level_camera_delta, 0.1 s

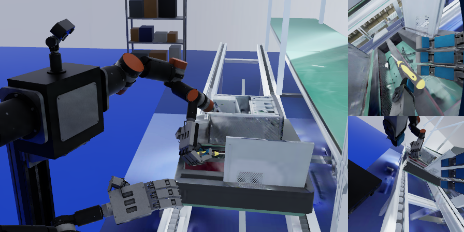R -108 712 1172, 2 62 78, -96 -20 19, 123, tips -101 -39 148, -152 -185 136, -124 -203 134, -94 -219 132. L 140 804 1659, 84 50 20, 6 29 -96, 14, tips -100 70 133, -89 99 125, -59 108 117, -32 119 107. Base. Head 26 43. Camera 935, 0 34 94, 100 0 0

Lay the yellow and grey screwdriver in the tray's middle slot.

R500500500500500500502t500499500i501501500m500500500r500501500 L490500500500500500499t500500500 B503501500 E499499
